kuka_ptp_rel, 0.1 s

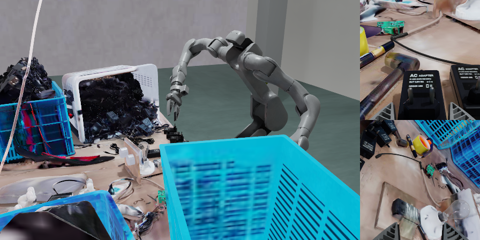R joints 88 -88 -175 -137 4 6 7, 403 -17 211, 39 80 -46, 70 7 71, 47. L joints 103 28 -44 -96 -29 -2 -53, 315 497 34, 81 -32 -50, -37 -93 0, 57. Camera 976 1688 843, -32 -88 -34, -94 34 0

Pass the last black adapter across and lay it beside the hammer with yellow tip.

R: GRIP(49.7)
L: GRIP(16.8)
